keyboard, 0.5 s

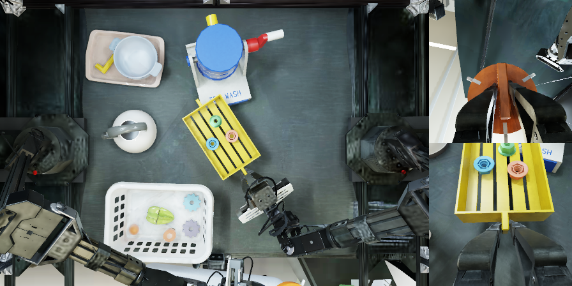R 90 783 -72, -44 59 68, 84 -2 55, 8. L 132 554 -301, 96 -29 2, 6 26 96, 12. Camera 870, 1 100 1, 100 -1 0

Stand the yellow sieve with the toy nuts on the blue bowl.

R> a60 r30 w60 q9 x8 L> x12
